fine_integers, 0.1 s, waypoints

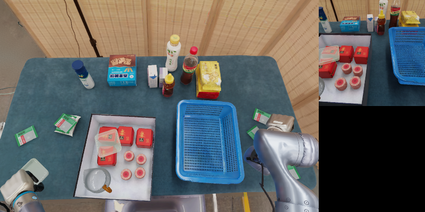R 363 -555 70, -11 -13 -99, 83 -55 -2, 54, tips -20 85 121, -36 131 136, -34 80 85, -48 80 71, -62 79 58. L 278 398 90, 9 -10 -99, 69 72 -1, 7, tips -9 95 107, 8 109 137, 19 78 94, 34 77 79, 51 79 68. Camera 199 -22 831, 41 -7 -91, -12 -99 2
36325,-55549,6991,27026,14518,-2389,5387,-2050,8526,12124,-3578,13091,13573,-3447,8021,8527,-4826,8007,7103,-6153,7925,5758,27830,39765,8963,11257,27971,-948,690,-857,9460,10742,819,10916,13654,1918,7807,9446,3416,7722,7890,5088,7887,6838

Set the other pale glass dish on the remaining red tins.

36327,-55575,6991,27082,14563,-2336,5816,-2005,8608,12015,-3577,12955,13562,-3446,8021,8526,-4826,8007,7103,-6153,7925,5757,28087,39809,9228,11320,27868,-805,0,-853,9453,10770,821,10948,13670,1916,7807,9438,3415,7722,7890,5088,7887,6838
